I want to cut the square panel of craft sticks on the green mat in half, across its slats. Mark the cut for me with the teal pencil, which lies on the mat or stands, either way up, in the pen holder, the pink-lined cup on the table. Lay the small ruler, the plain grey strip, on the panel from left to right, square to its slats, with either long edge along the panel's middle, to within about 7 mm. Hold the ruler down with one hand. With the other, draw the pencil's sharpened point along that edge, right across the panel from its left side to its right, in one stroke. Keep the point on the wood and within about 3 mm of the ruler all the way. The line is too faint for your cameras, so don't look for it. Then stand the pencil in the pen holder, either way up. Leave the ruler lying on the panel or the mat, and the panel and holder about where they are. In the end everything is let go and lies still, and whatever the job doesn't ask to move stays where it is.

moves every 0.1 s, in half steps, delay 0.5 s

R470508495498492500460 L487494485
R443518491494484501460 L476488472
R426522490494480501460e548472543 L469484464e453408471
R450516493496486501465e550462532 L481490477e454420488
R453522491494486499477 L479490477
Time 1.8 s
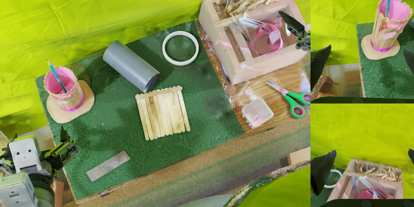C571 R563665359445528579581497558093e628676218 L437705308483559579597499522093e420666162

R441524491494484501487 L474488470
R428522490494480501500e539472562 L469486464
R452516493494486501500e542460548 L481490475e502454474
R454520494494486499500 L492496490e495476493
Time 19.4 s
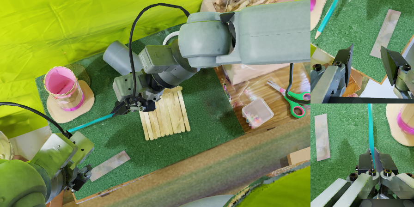C571 R472723319438575476465501594005e602633328 L461720294516594529572509431036e396586233

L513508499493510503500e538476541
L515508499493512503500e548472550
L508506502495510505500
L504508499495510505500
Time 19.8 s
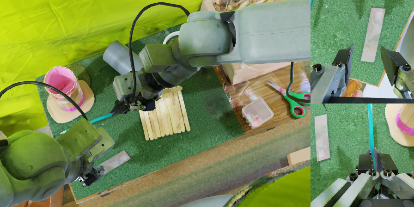C571 R472723319438575476465501594005e602632328 L466723294515597519562505422036e404581249

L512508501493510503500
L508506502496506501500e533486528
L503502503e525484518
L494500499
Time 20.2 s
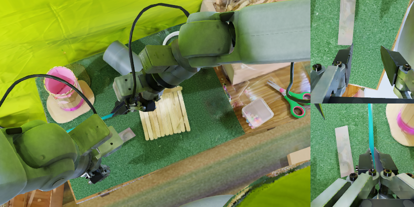C571 R473723319438575476465501593005e602632328 L469725294515598514556503417036e410578256

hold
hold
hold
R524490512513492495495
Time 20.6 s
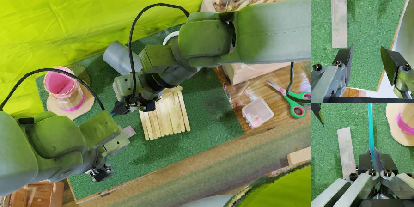C571 R472723319438575476465501593005e602632328 L471726294514599510551501414036e415577261

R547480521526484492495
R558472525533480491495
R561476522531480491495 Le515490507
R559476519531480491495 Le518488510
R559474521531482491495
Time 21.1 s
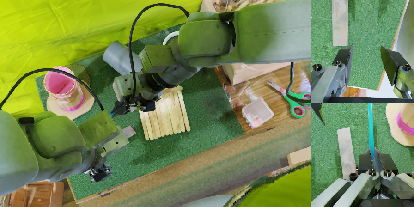C571 R473723319439576476464500593005e603631328 L470726294514599510551501414036e416576262

R555476519529482490495 L506504528
R551478518526484492495 L514510558
R538484513518488494495 L514508565
R542482514520486492495 L511522560
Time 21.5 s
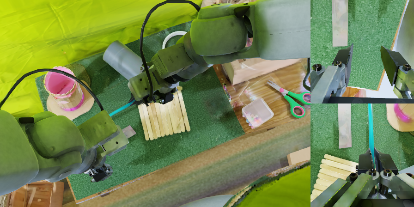C571 R486718325448584488449480584005e609621327 L470726294514599510551501414036e418575263

R551478520526484492495 L514536558
R534484512518490494495e526488483 L509528543
R537486510518488494495 L505518522e497524512
R547480519526482492495 L503520507e490524506
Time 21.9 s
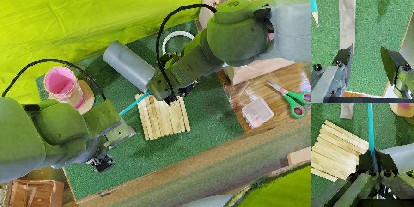C571 R494714329453588498440469574005e614614324 L472727300514599509551501414036e420576266

R560474524531482491495 L503520503
R559474519531482491495 L503514505
R559476519529482490495 L503510505
R557476519529480490495 L503508505
